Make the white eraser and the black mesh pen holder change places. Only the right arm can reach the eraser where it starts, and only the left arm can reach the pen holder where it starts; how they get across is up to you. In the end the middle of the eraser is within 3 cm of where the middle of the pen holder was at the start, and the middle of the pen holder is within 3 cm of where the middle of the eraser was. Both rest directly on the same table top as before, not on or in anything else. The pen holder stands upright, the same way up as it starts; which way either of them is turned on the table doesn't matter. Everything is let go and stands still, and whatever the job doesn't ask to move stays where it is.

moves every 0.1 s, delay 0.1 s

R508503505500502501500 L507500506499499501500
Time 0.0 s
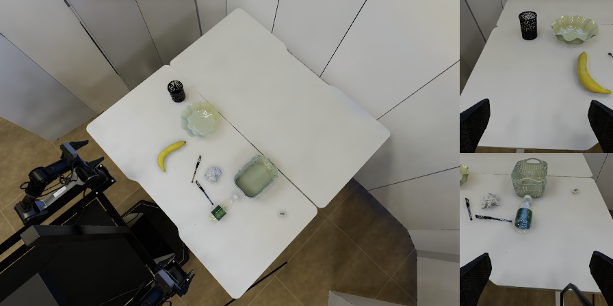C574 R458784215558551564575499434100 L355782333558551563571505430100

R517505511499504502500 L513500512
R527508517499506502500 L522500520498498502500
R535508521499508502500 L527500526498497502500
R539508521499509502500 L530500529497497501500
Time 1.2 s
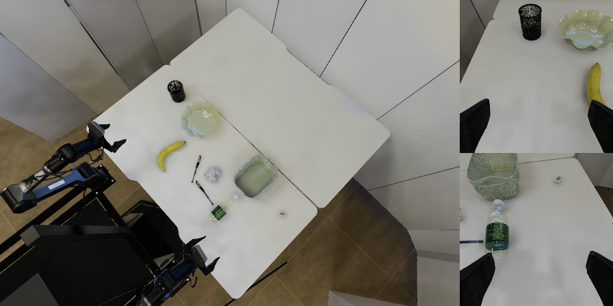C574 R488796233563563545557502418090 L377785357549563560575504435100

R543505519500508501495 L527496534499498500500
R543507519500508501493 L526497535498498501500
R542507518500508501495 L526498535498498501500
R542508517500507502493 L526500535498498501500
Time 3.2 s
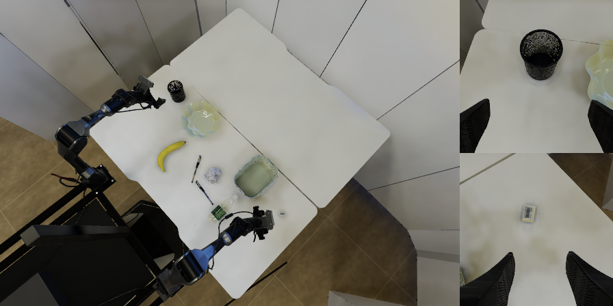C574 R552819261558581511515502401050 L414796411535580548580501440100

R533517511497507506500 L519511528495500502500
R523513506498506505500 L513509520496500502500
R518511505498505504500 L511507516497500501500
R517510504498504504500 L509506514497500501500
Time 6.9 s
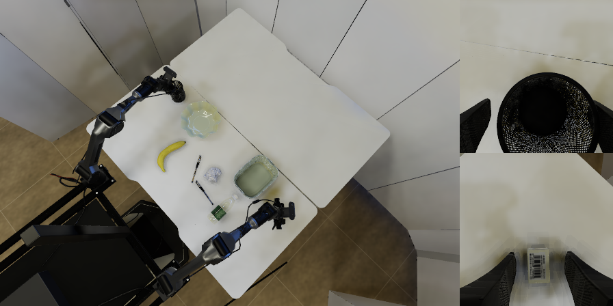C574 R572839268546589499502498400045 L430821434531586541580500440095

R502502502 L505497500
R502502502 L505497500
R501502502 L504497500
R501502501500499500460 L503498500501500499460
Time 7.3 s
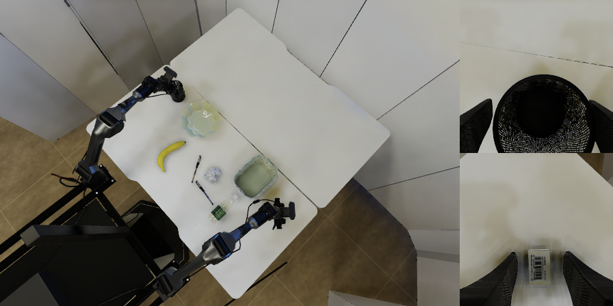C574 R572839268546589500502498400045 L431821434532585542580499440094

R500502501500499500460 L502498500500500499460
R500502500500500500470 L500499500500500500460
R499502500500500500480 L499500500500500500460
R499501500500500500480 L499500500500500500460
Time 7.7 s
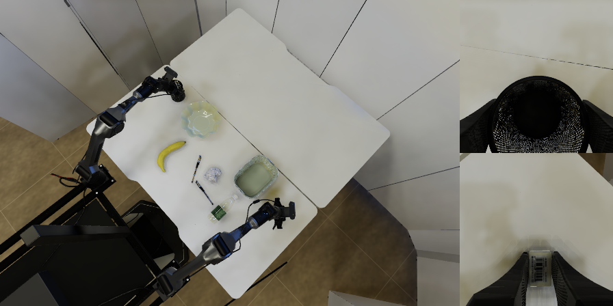C574 R572839269546589500503499400021 L432820434533584542580499440082

R499501499500500500480
R499492499 L499490500
R498482499 L499481500
R493471498 L498470495
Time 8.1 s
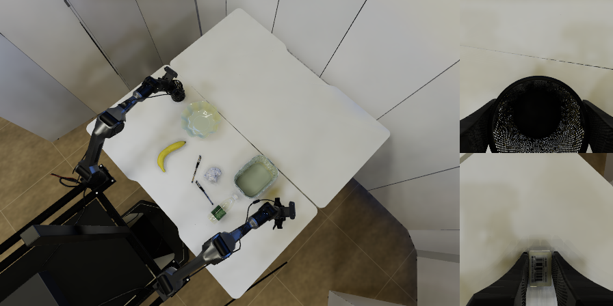C574 R572839269547589501504499400021 L432819434533585542580499440082

R489459498 L496462490
R487458499 L496464487
R487463500501499499490 L496468486500501500490
R490476501 L497482489
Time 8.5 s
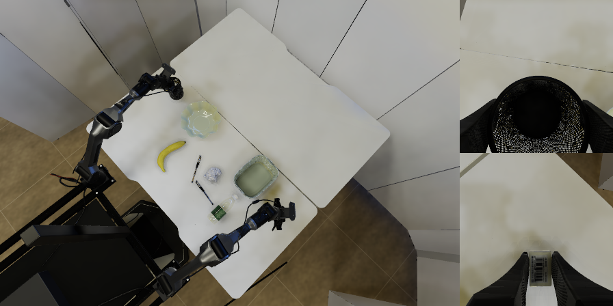C574 R570830267546589500502499400020 L432808432534584543579499439082

R493485502 L497494492
R496489504 L498500495
R497490504 L498501496
R497489504 L498500496
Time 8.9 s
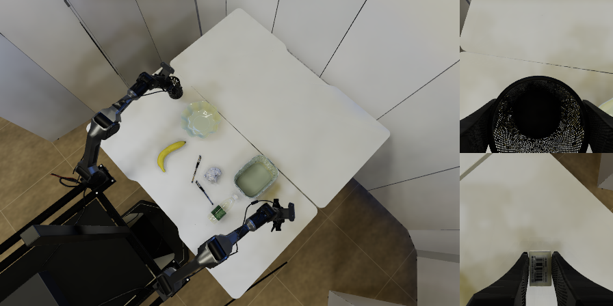C574 R569829266545589500502499400020 L431806431534584543579499439082

R497490504 L499500497
R498491504 L499500497
R499494502 L499499498
R499498500
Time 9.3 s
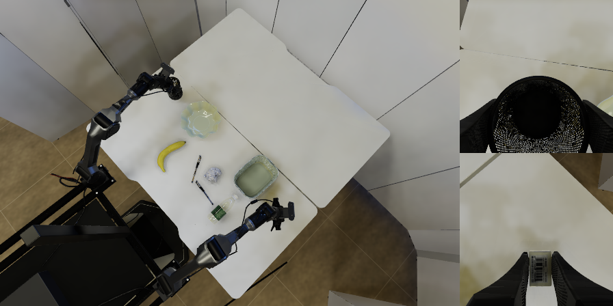C574 R568827267546589501503499400020 L431807430533585542579499439082

R500498500
R501498500
hold
hold
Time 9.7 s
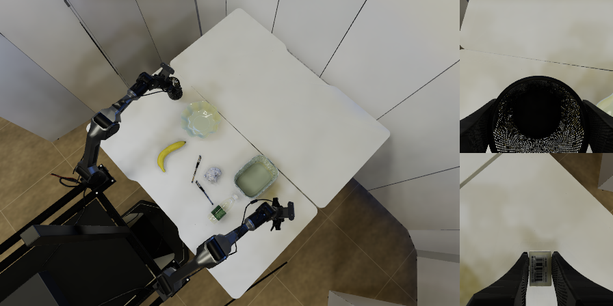C574 R567826267545589500503499400020 L431806429533585541579499439082

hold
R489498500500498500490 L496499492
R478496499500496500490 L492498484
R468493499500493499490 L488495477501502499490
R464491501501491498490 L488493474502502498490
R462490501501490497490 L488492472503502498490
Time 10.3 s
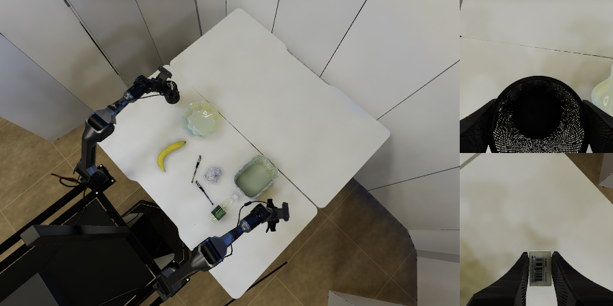C574 R558825266544590503509498400006 L426806422532586540578499438082

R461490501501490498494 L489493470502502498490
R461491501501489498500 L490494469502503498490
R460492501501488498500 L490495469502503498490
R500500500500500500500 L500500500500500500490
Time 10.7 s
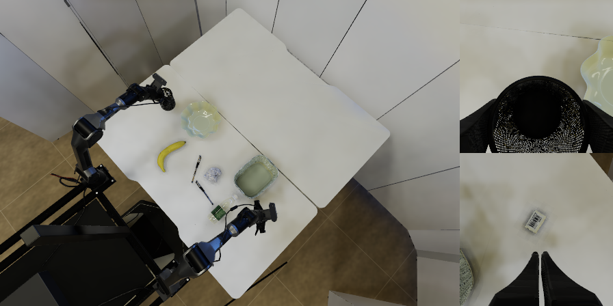C574 R544821265544590508520499402000 L422804410534586539577499436082

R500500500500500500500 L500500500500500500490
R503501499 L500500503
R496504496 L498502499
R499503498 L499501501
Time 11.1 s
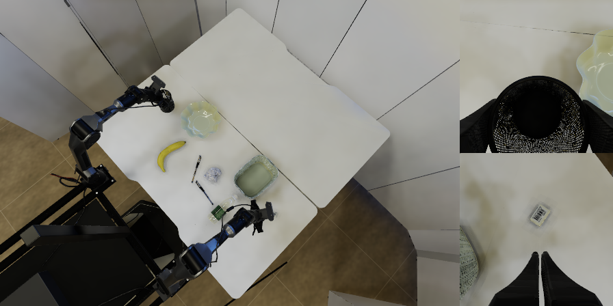C574 R543820266544590508521499402000 L422804410534586539576499436082

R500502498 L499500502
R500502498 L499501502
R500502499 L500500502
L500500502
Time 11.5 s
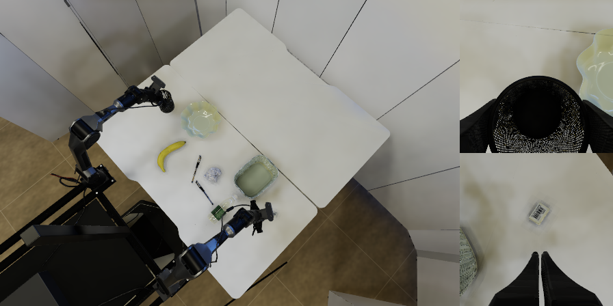C574 R543821265543590508521499402000 L422804410534586539576499436082

L500500502
L500500502
R508502499500493500517
R515503498500485499517
R518505498500478499529
R518507500500476500518
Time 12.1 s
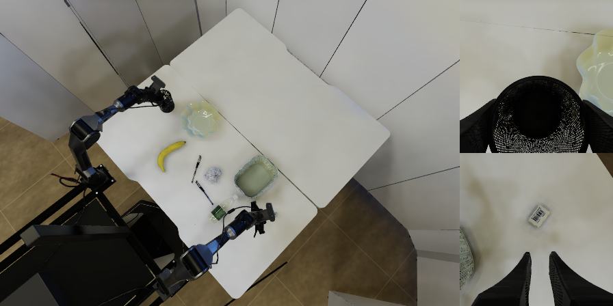C574 R546821264543589513532499405025 L422804410534586539576499436082

R516508502500475500526
R514508502501474500518
R513509502501474499518
R513509503501474499510
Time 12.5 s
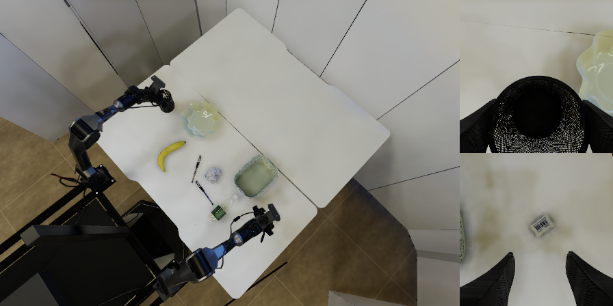C574 R550823264536590525557500418055 L422804410534586539576499436082

R513510503501474499505
R512511504501474500500
R509512503500474501500
R507512503500477501500
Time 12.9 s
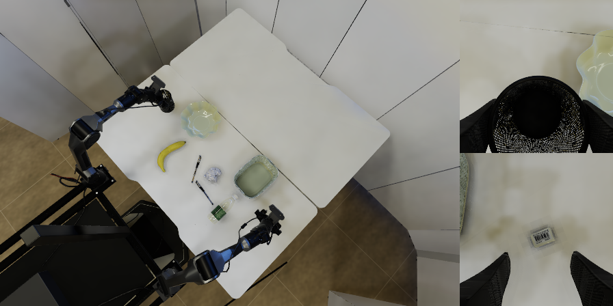C574 R554826265529589536577500436060 L422804410534586539576499436082

R504510503500481502500
R503509503500485502500
R503508504500487502500
R504508504501489502500
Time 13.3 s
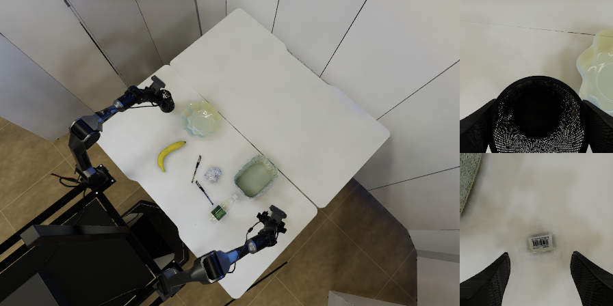C574 R556828266522589540587500452060 L422804410534586539576499436082

R504509503501489502500
R502507502501492502500
R500505501500495502500
R498504502500497502500
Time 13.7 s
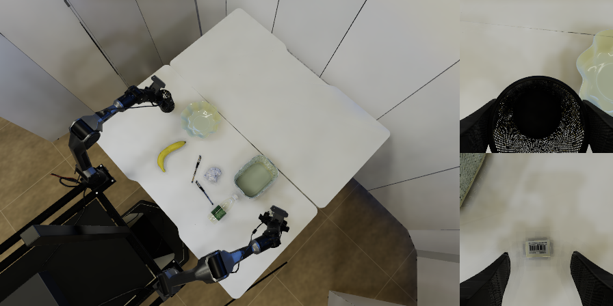C574 R558830266519588543591500459060 L422804410534586539576499436082

R498503502
R498503501
R497503501
R498503501
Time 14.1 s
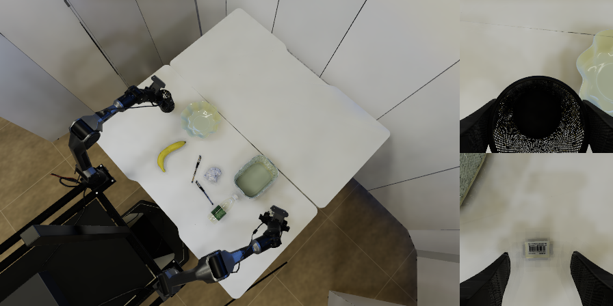C574 R558830266518588543592500460060 L422804410534586539576499436082

R499501501
hold
hold
hold
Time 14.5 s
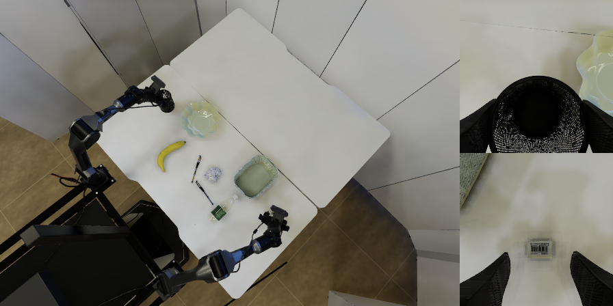C574 R558830266517589543592502461060 L422804410534586539576499436082

hold
R501509502499501501500
R502518505498501501500
R502523507497501502500
R501525507496500502500
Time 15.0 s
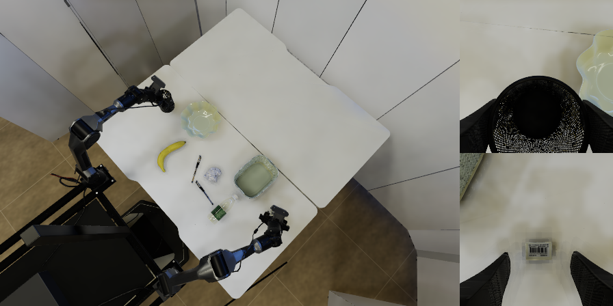C574 R558834267516589542591503460060 L422804410534586539576499436082

R502521508496500500500
R501518507497499500500
R501510505498500500495
R501505503498500499495
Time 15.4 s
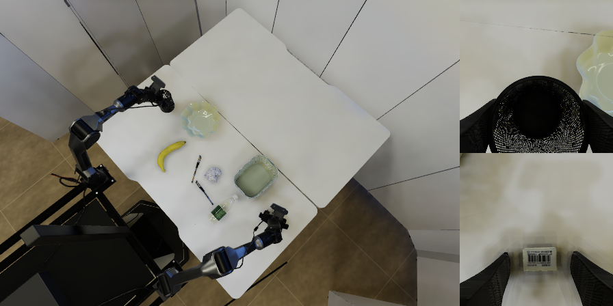C574 R559840268515590540592503460058 L422804410534586539576499436082

R499505502
R498504502
R498504502
R498504502
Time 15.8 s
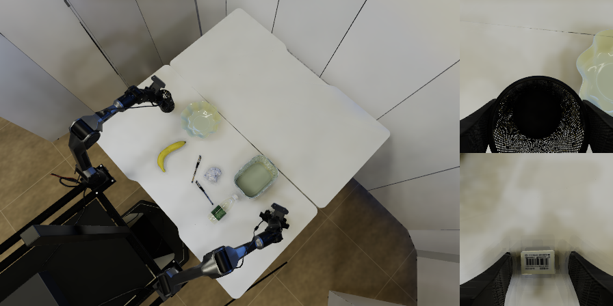C574 R559840269515590540591503459055 L422804410534586539576499436082

R498504502499499500460
R498504501499499500460
R499504499499500500460
R500504498500500500469
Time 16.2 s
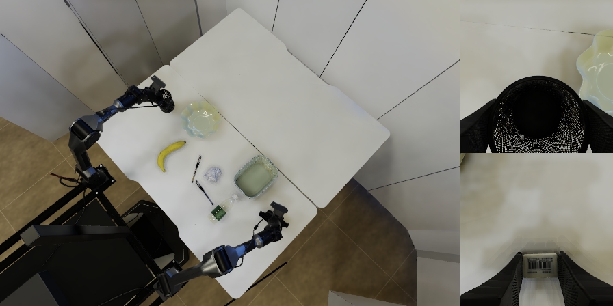C574 R559840270515591540592502460032 L422804410534586539576499436082

R500504498500500500469
R500504498499500500469
R499494498
R499485498
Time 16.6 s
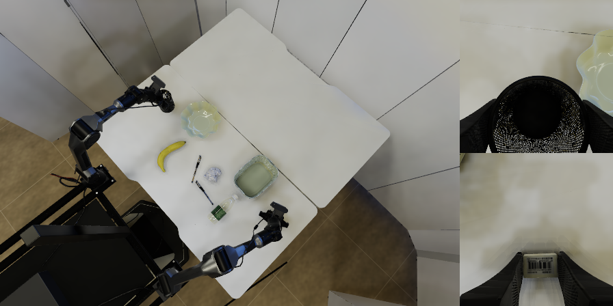C574 R559840270515591540592502460032 L422804410534586539576499436082

R494473498
R489462498
R487458498
R488459500502499499490
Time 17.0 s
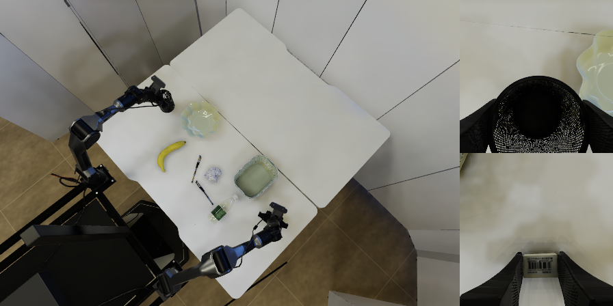C574 R556835268514592537592502460032 L422804410534586539576499436082

R492469502
R495478503
R497483503
R498484503
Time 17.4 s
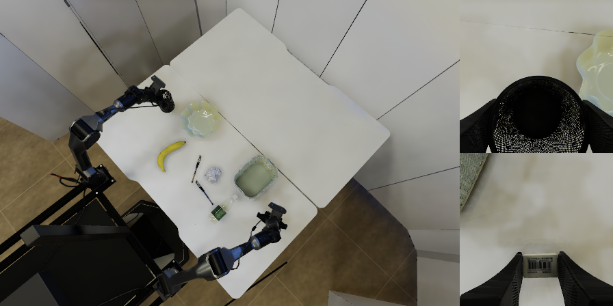C574 R555831267514592537592502461032 L422804410534586539576499436082

R498484503
R499486503
R500491503
R500495502
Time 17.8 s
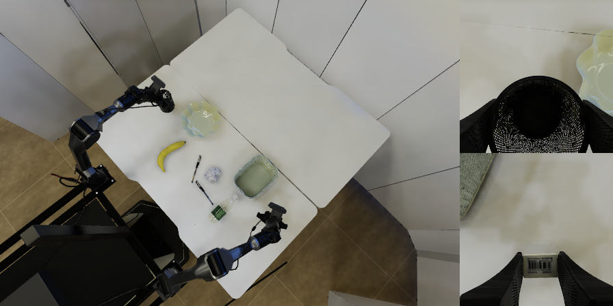C574 R554828267515591538592501461032 L422804410534586539576499436082

R500498502
R501498502
R501498501
R501498501
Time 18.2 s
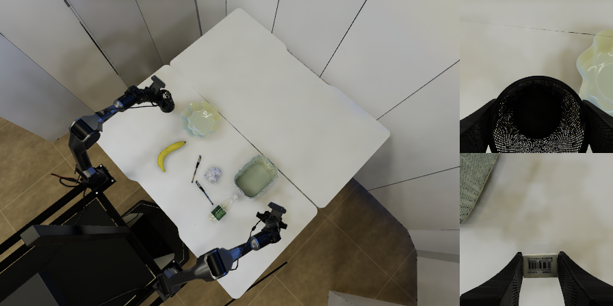C574 R554827268514591539592502461032 L422804410534586539576499436082

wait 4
R490496500 L499499493
R480493501 L498499485500502500490
R469490502500502499490 L496498477501503500490
R464490503500503499490 L498493471501504499490
R462490503500504499490 L499491468502505499490
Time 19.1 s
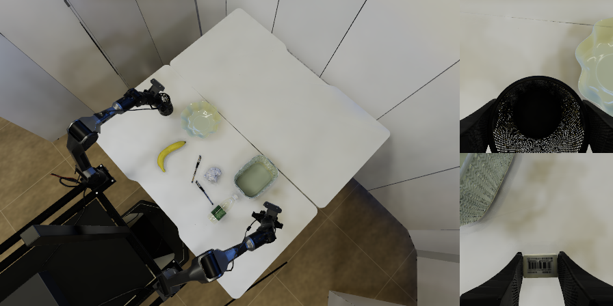C574 R545823268514591538592502461032 L420806404534587537575499434082

R462490502500504499490 L499492467502505498490
R462492502500505499490 L500493466502506498490
R462493502500505499490 L501493466501506498490
R462495503499505498490 L502493467501506499490
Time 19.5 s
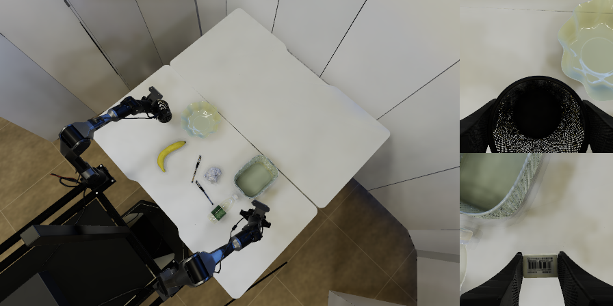C574 R531819270516591539590503457032 L419805393536586536571499430082

R462496503499504498490 L504494466501507499490
R462498504499504498490 L506494466502507499490
R462500505499504499490 L507494467502508498490
R462502506499504499490 L509494467501508498490
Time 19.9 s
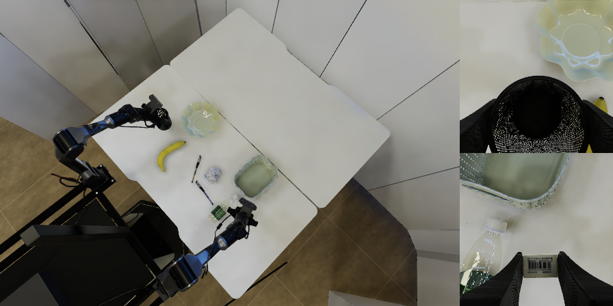C574 R518816272518591538588502453032 L421804382539586533565499424082

R462503506499504499490 L511494468501508498490
R462504507499504498490 L513494467501509499490
R463504507499504498490 L514494467501509499490
R463503507500504498490 L514494468501509499490
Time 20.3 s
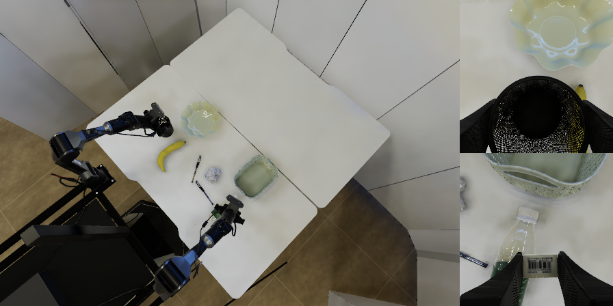C574 R504816274519591536586502450032 L425804372543586529557499418082

R463503508500503498490 L514494469501509498490
R463503508500503498490 L514494469501509498490
R462504509499502498490 L515494469501509498490
R462504510499500498490 L516494469501509499490
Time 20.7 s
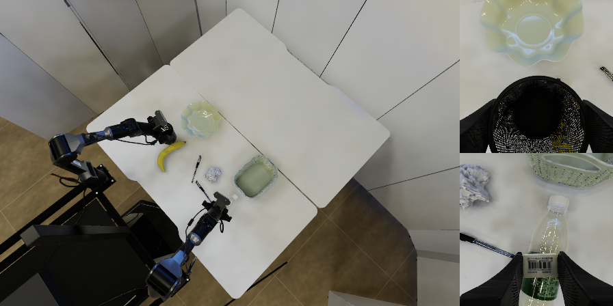C574 R488816278521591535585501447032 L430803361546585524548499412082

R463504510500498498490 L516495469501509499490
R463504511500494498490 L515495469501509499490
R462505511500491499490 L515495469500509499490
R462507511500489499490 L515496469500509499490
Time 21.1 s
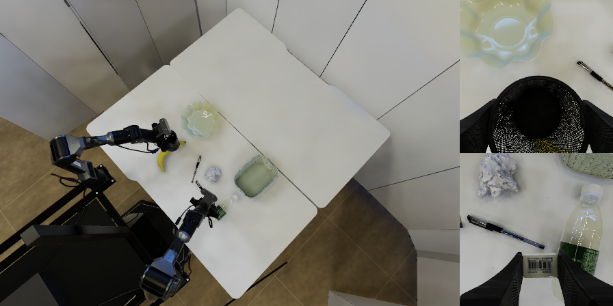C574 R477816281520591536587501451032 L434803352548585520540499408082

R462508511500488499490 L515496469500509499490
R462510510500488498490 L516498468500509499490
R462512510500488498490 L516499468501509499490
R462515509501488498490 L517502469501509498490
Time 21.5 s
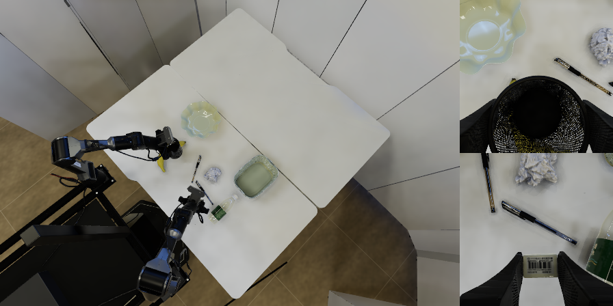C574 R463818284515591539593501463032 L438803342550585515530499405082

R463518508500488499490 L518503471501509498490
R463523507500488499490 L517510476500508498490
R464526505499488499490 L516517479500506499490
R466530504499488499490 L513520486500504498490
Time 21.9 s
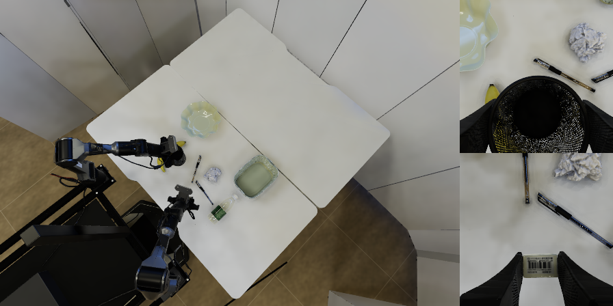C574 R449823287509590542597501476032 L444808333552585511521499402082

R470531503499489499490 L509522490500503499490
R480525502499492499490 L504516494
R485524501499494499490 L503514496
R488523500499495499490 L502511497
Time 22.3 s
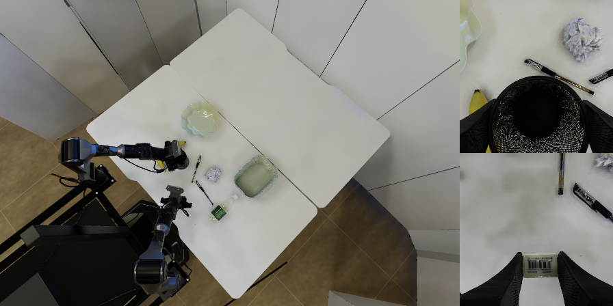C574 R442829288506590542599501484032 L445813332553584510519499402082

R489523499499496499490 L502511497
R491522498499496499490 L501510497
R494520498499497499490 L501509498
R496518498499497499490 L501508498
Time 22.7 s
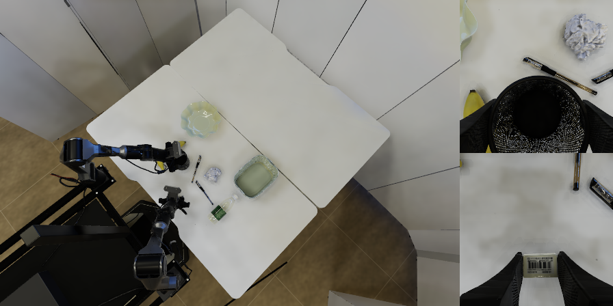C574 R439833288506590542599500486032 L445816332553584510519499402082

R497515498 L501506498
R498515497 L501506498
R498516497 L501506498
R498517496 L501507498
